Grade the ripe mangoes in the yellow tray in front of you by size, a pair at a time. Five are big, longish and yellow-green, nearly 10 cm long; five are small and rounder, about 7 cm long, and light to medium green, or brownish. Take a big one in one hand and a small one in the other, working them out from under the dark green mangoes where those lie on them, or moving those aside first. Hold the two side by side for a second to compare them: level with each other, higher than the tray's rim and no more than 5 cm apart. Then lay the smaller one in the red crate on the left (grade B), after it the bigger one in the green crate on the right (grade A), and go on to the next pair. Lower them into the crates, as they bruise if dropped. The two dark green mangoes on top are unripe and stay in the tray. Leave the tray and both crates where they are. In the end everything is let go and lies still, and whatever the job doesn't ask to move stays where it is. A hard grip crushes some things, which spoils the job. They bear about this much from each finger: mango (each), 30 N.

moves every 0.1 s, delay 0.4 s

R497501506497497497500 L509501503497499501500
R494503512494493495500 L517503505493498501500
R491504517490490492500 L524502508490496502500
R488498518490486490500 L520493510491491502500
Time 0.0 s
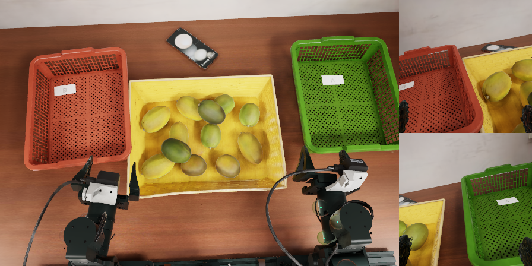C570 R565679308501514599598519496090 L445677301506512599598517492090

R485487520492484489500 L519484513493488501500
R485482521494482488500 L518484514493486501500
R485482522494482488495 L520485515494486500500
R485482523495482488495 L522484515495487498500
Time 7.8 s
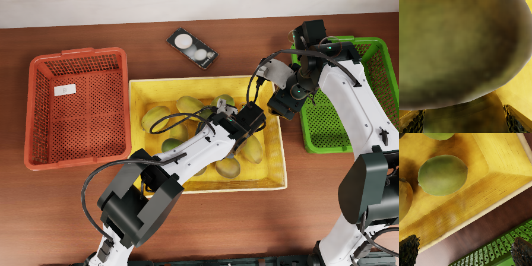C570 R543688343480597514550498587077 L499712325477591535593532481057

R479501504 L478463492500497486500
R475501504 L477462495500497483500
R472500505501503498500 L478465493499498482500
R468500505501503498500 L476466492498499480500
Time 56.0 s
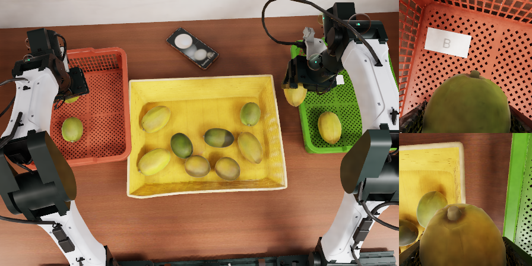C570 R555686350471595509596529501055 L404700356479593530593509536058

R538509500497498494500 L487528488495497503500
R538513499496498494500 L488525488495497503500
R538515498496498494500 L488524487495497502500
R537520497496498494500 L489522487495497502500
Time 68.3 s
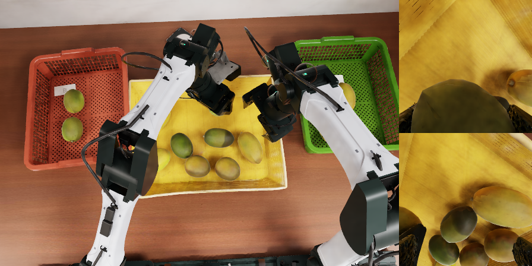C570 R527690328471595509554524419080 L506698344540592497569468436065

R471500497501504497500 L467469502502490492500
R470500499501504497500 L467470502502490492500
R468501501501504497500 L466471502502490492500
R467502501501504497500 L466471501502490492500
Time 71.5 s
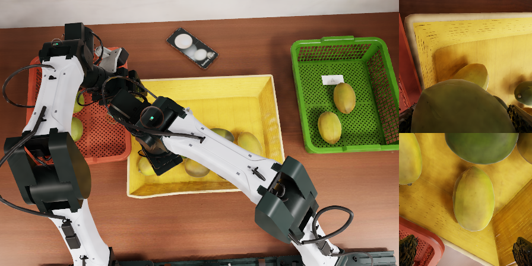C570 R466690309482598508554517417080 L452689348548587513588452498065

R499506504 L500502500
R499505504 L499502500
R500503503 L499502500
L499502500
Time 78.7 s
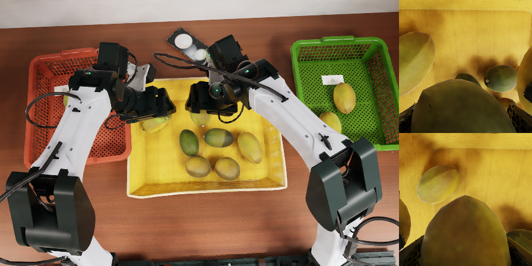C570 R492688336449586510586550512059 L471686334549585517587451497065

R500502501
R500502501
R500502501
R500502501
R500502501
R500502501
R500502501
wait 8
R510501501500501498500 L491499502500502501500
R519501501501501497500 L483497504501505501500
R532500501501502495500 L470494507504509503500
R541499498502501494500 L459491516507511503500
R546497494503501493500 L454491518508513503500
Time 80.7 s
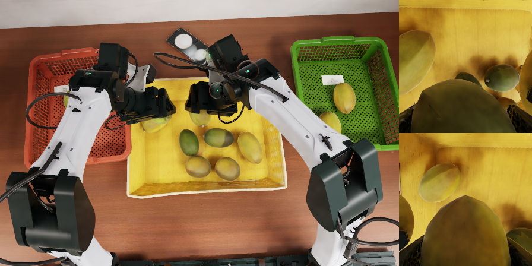C570 R492687336449585510586550512059 L471686334549586516587451497065

R536492493504499495500 L465495515508512503500
R533489494505499495500 L469496514508513502500
R532491493504498495500 L469495512507514502500
R537494492503499494500 L464496514507513503500
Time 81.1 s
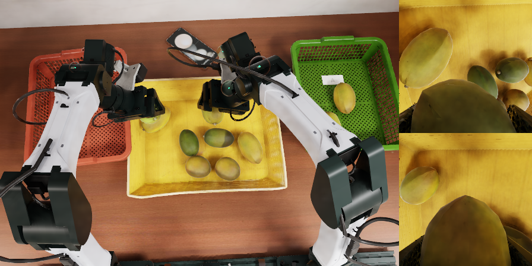C570 R502690338454588510589546508059 L462685334547587513588453492065

R539494492503499494500 L461498514507513503500
R539493492504499494500 L461502513507514503500
R539493492504499494500 L461505513507514503500
R538493492504499494500 L461512512507514504500
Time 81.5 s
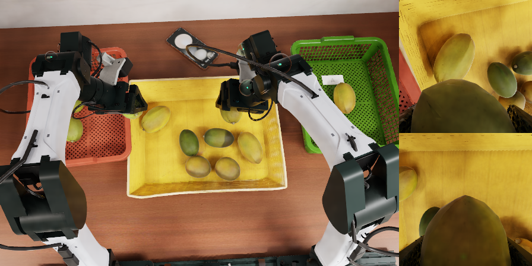C570 R513689338459590512591541508059 L452683337546588513588457480065

R538495492503499494500 L462517510507514504500
R538495491503499493500 L466524507506514504500
R538496491503499493500 L468529505505513504500
R538495491503499493500 L473534502505513504500
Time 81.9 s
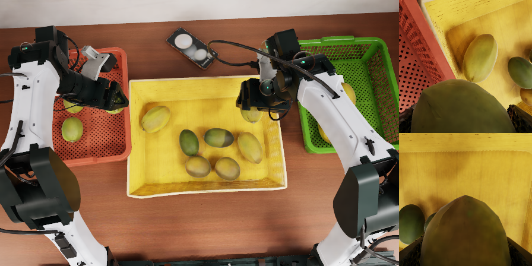C570 R526688339464592515593535507059 L441683340545588513586460468065

R538495491503499493500 L477538501505513504500
R538496491503499493500 L482544495503512503500
R537496490503498493500 L486548493501512502500
R537496490502498493500 L490547492499508501500
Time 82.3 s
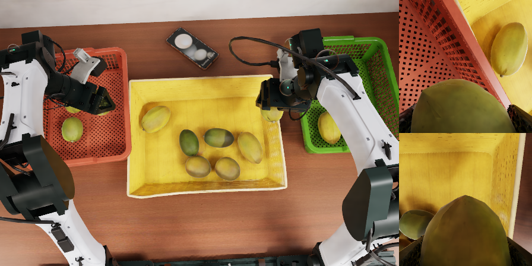C570 R539687339470594517595530505059 L432690342543589513583466456065

R537496490502498493500 L492544493498505500500
R536496491502499493500 L494538493497503499500
R536495491503499493500 L495533493497501499500
R535495491502499493500 L495528494497501499500
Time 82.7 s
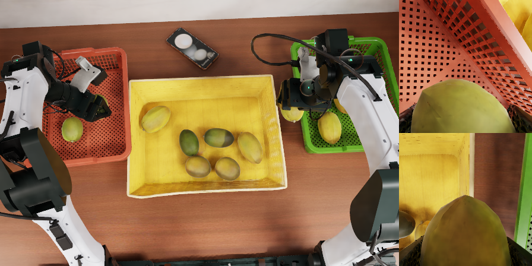C570 R551687339476595519597524504059 L427701343541590514579473444065

R536494491502498493500 L495524494497500499500
R538495492502498492500 L495521494497500498500
R541494494503499492500 L495519493497500498500
R543494495504499491500 L495518494497500498500
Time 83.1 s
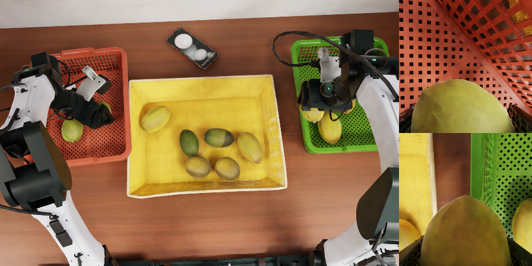C570 R564687339481596521598518503059 L427710343540590514577474442065

R533493496503498493500 L495516494497500498500
R530495498503498493500 L496514494497500498522
R530496500504498493500 L496512494497500498522
R534500501504499493500 L495511495497499499512
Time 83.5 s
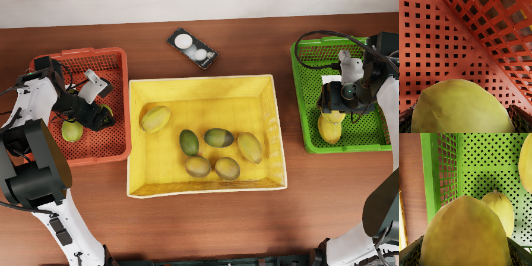C570 R577687337488597522599512501059 L427714343540591513577474441065

R537505500503499492500 L495511495497499499500
R534514498502499492500 L491503498497499498500
R531523496500499493500 L487495503497500499500
R526534490498499494500 L484481505
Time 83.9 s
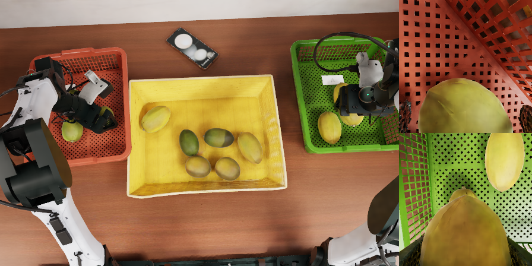C570 R588687337493597524600507501059 L427714342540591513577474441086

R522542486496500495500 L482472505
R516545485496500495500 L482470503502498501500
R513546486496500495500 L483471502501495502500
R507545487496499497500 L485468501500493502500
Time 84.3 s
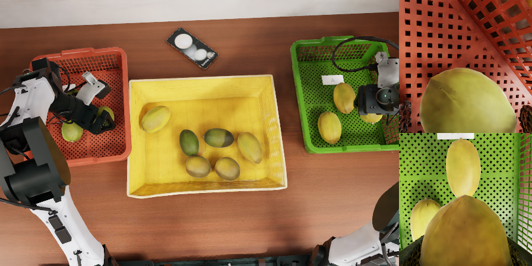C570 R601688339501595531600499500059 L425714341542590510577471443086

R504544488495499499500 L485465501500492503500
R501539488495499500500 L485462501500490504500
R499534489496500500500 L485459499500489504500
R497528489496500500500 L486456498501489504500
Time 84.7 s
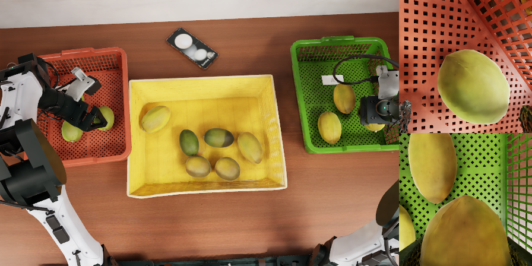C570 R607700338507594532600493499059 L421709340543590508578468446086

R497524490496500500500 L487454498501489505500
R497520490497500500500 L491455496501489505500
R497518490 L494456495501489505500
R496516490497500501500 L499458493500489505500
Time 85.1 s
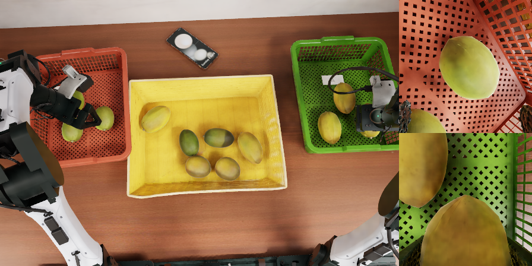C570 R609710337508595531600492499059 L418703338542591506581465453086

R496515490496500501500 L502460493500488505500
R497513490497500501522 L507464492500488505500
R497511491497500500522 L513468490499488504500
R496511490497500500512 L520476487497489503500
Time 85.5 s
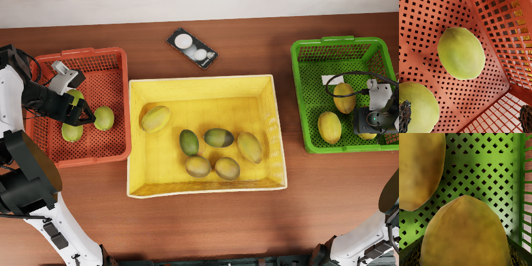C570 R609714337508595531600492499059 L417694335540591507586465461086

R495511490497500501500 L525483486496490502500
R497503491496500501500 L526488486495489502500
R499493494497500501500 L525489487496489503500
R497476493 L523490490497489503500
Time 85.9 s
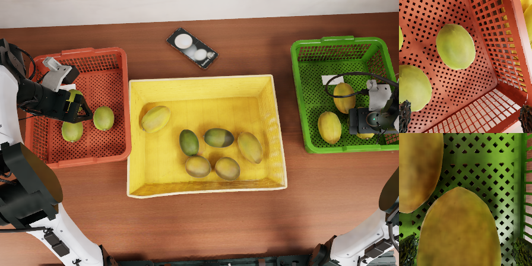C570 R609714337508595531600492499080 L418686333536593510590468471086

R498461495501499498500 L522491490497489503500
R499455500504499497500 L517492492497490503500
R495449502506498496500 L516493492498491503500
R488451497504497497500 L516494493498492503500
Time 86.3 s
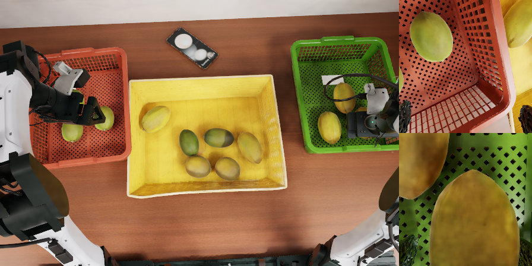C570 R607716334505597526600495499080 L427684329535593507592467480086

R484454493502497498500 L516493492498492503500
R478456496503495498500 L519494492498491503500
R473459497502495499500 L521494490498490503500
R468465497501494499500 L524494489497489503500
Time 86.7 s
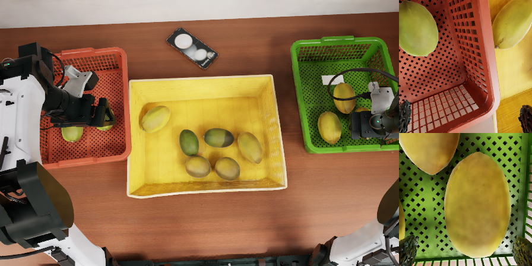C570 R605707329504597523600495500080 L432685327534594506594467489086

R468469499502495499500 L524494489497488503500
R468474501502496499500 L524495490497488503500
R467478501501497500500 L523496489497488504500
R466481502501497500500 L523496489497488504500
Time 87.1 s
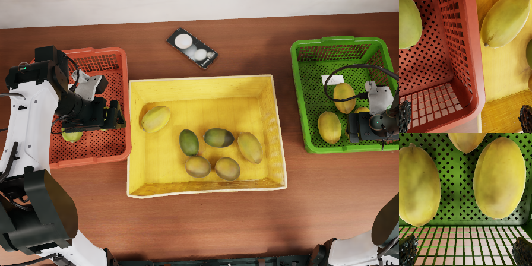C570 R598697324502598519600497505080 L439685324532595505595468496086

R466484503501497500500 L522496489497487503500
R462485503500497500500 L524496488497486503500
R459487502500497501500 L526497488496485503500
R457488502500497501500 L528497487496485504500
